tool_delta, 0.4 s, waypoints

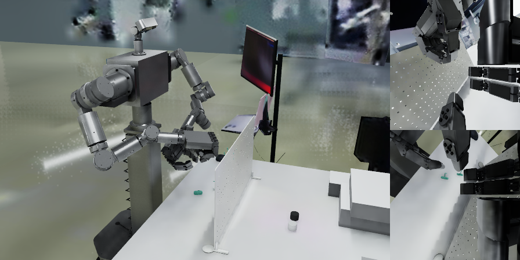R 29 760 1705, -6 98 21, -82 -17 55, 13, tips -109 -57 137, -101 -70 133, -77 -85 133, -51 -80 42, -35 -101 42. L -10 813 1767, 82 14 -55, -54 -9 -84, 42, tips -108 56 142, -118 98 142, -94 116 143, -46 83 42, -29 104 40. Camera 1015, 0 34 94, 100 0 0

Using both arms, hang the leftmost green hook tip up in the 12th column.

R613498528488516485504t500501501i497497503m496495503r500500499l500500499 L421488498542480475498t500500500i500500500m500500500r500500499
